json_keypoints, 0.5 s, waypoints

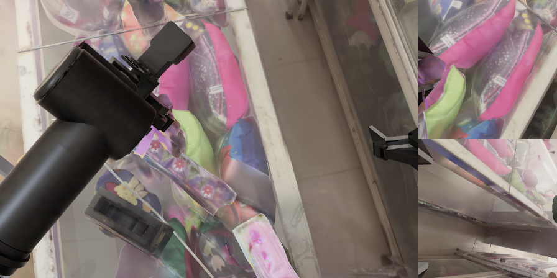R 467 -336 102, 79 21 -57, 25 -97 -2, 107. L 561 41 67, 20 -26 -94, -83 -56 -2, 30. Camera 213 23 880, 33 -7 -94, -20 -98 0
{"right": {"points": [372.1, -361.0, 170.6, 451.6, -274.4, 102.9, 482.8, -397.1, 100.9]}, "left": {"points": [536.9, 72.3, 180.5, 540.0, 26.9, 66.6, 581.8, 55.0, 67.7]}}

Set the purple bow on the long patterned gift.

{"left": {"points": [504.0, 64.2, 177.5, 525.8, 24.7, 64.5, 549.1, 57.5, 64.7]}}
